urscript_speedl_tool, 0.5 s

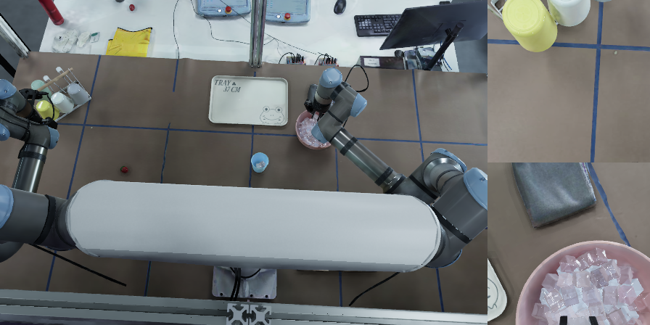R 330 1487 785, 0 100 0, 87 0 -49, 23. L -798 1404 666, -1 100 -4, 100 1 1, 88. Camera 1633, 1 93 36, 100 -1 0

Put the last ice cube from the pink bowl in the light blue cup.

speedl(in_tool([-0.350, -0.169, 0.034, -0.01, 0.00, -0.01]), a=5) # right
rq_move(255) # right
speedl(in_tool([0.000, 0.000, 0.000, 0.00, 0.00, 0.00]), a=5) # left
rq_move(0) # left
